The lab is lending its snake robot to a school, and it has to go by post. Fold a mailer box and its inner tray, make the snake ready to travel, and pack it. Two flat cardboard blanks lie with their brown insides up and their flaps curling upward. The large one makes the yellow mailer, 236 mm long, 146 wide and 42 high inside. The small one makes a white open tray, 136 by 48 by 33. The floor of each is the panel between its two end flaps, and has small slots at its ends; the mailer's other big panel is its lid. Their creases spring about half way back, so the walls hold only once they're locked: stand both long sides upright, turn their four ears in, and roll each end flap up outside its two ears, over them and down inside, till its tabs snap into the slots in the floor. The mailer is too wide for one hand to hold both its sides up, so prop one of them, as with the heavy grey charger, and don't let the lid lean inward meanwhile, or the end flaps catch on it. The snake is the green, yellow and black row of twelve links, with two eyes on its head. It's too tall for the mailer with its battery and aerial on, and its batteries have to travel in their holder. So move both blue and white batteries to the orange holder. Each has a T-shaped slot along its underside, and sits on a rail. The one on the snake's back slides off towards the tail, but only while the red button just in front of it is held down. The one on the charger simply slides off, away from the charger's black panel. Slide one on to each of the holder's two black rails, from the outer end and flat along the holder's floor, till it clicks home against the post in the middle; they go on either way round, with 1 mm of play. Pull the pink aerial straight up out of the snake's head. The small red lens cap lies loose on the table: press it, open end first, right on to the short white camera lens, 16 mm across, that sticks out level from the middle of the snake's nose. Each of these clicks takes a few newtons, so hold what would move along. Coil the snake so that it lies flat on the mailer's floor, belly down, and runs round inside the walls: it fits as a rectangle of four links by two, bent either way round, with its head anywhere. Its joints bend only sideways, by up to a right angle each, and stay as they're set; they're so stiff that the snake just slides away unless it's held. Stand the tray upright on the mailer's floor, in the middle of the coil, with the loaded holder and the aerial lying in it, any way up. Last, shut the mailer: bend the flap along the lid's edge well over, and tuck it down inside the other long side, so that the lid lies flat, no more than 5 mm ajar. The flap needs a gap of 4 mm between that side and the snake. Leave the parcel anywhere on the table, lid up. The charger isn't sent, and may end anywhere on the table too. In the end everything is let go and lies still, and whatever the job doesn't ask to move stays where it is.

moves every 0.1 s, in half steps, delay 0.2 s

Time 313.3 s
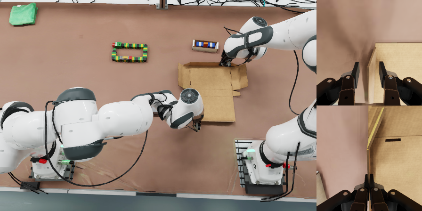C570 R591768413479598501496500400004e627620334 L554772327526597499503500600036e442650291

L504506502
L504504504
L504504504
L504504504
L506502502
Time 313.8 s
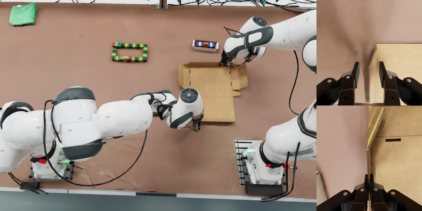C570 R591768413479598501496500400004e627620334 L554772327526597498503501600036e441649291

L506502500
L506502500
L506500502500500500464
L506498504498500500464
L506498506492500500465
L506498508486500500481
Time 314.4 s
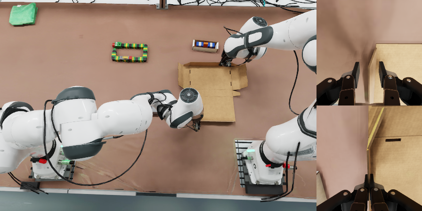C570 R591768413479598500496500400004e627620334 L554772327526597498503501600027e441649292

L500502502480502502493
L500502496476502502500
L500502498476502502500
L502500498478502500500
L502502496484500500496
